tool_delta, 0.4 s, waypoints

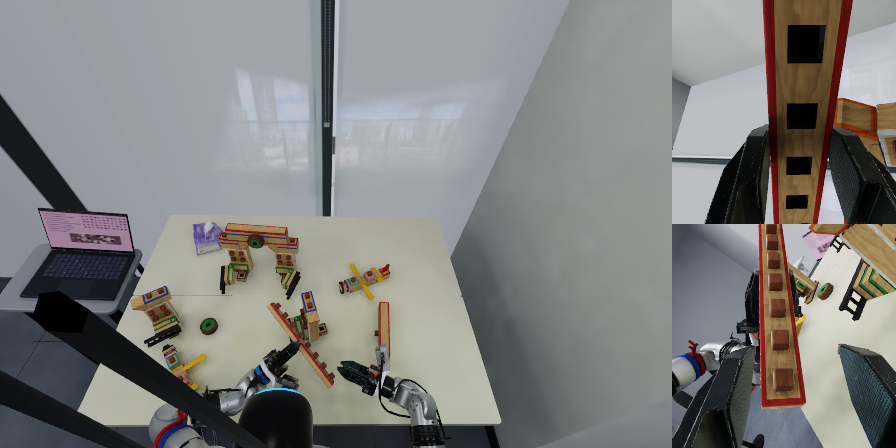R 39 849 297, -92 -3 39, 21 81 54, 48. L -75 824 348, 75 -41 52, 9 84 53, 31. Camera 1000, 2 73 68, 100 -2 0

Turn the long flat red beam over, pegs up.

R488489523512498504501 L499496502501500501469
